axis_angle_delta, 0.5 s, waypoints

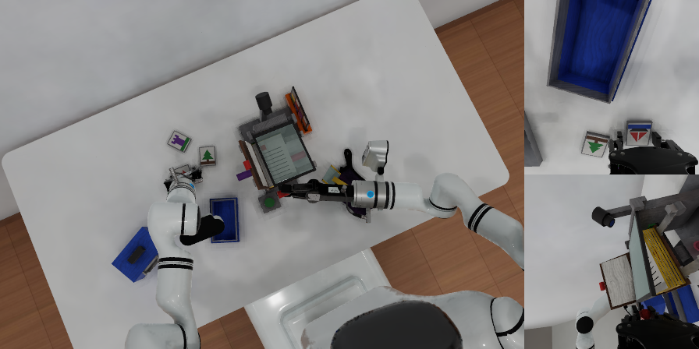R 313 -9 172, 48 87 -8, -21 3 -98, 21. L 469 191 17, 38 -3 -93, 8 100 1, 52. Camera 275 76 1087, 10 -6 -99, -44 -90 1

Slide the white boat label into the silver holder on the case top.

right position: 2.7 -0.3 5.9; rotation: 0.11 0.91 0.41 10.4; gripper: 1.9
left position: 0.3 0.1 -0.2; rotation: -0.40 -0.73 0.55 0.1; gripper: 4.6
